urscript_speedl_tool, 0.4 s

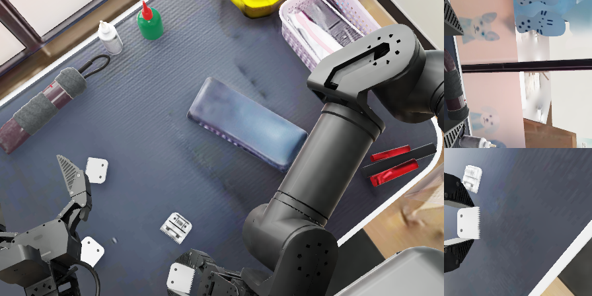R -71 919 -48, -49 86 14, -26 1 -97, 45. L -305 795 128, -40 26 88, 91 0 41, 108. Camera 960, 0 98 19, 100 0 0

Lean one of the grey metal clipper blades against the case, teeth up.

speedl(in_tool([0.010, -0.044, -0.048, 0.19, 0.55, 0.44]), a=5) # right
rq_move(178) # right
speedl(in_tool([0.000, 0.000, 0.000, 0.00, 0.00, 0.00]), a=5) # left
rq_move(0) # left
